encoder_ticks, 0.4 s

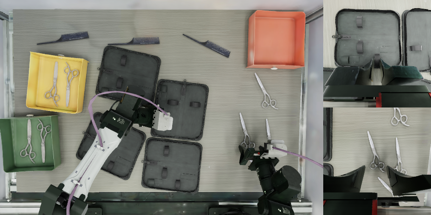R joints -17 67 24 -4 -12 -11, 274 -358 48, 70 0 -72, -1 -100 -1, 68. L joints -28 131 94 -30 47 59, 391 -14 23, -10 -78 -62, -99 11 2, 18. Camera 450 -5 844, -3 -2 -100, 1 -100 2
1857,2812,2324,2003,1915,1921,68,1726,3536,3112,1709,2579,2718,18

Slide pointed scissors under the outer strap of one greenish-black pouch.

1857,2812,2324,2003,1915,1921,69,1727,3541,3123,1703,2579,2720,12
